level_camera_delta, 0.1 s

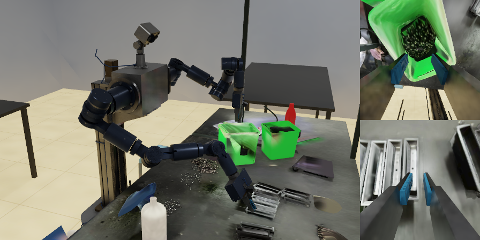R 316 873 1276, 50 82 -26, -46 0 -89, 17. L 318 649 1814, 1 100 -1, -28 -1 -96, 41. Base. Camera 911, 0 34 94, 100 0 0

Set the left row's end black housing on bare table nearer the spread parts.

R501501499500500500499 L500500500500500500499 B500500500
